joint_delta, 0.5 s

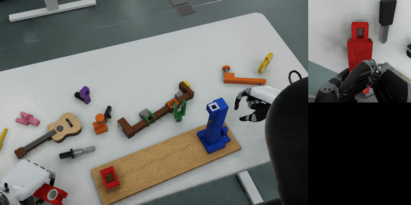R joints 41 -58 14 96 -72 -16 -3, 413 -184 94, 3 88 -48, 99 3 11, 27, tips -46 124 178, -51 174 197, -52 124 145, -72 130 134, -91 136 124. L joints -32 66 -18 -80 112 19 -25, 344 358 43, -14 -36 -92, 78 -61 12, 37, tips 51 108 186, 55 181 196, 55 125 144, 76 130 135, 96 133 126. Camera -14 172 858, 56 -15 -82, -26 -97 0

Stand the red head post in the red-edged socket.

R475463518505539469539505t500500500 L512509493483444495492463t500499500i500501500
